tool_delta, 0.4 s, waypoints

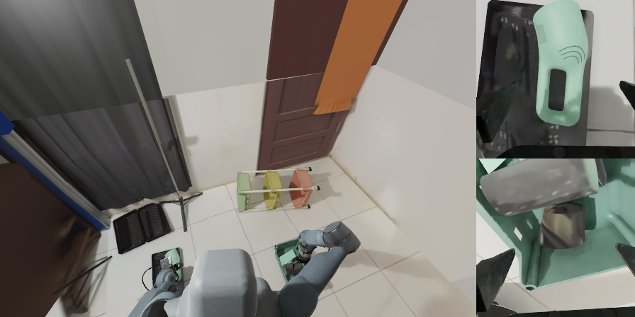R 427 1418 359, 2 94 -34, 100 -4 -4, 101. L -422 1416 380, -20 87 45, 92 0 39, 101. Camera 1550, 1 72 70, 100 -1 0

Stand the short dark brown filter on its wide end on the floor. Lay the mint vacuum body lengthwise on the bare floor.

R504505571506497503500 L501498569500500500500
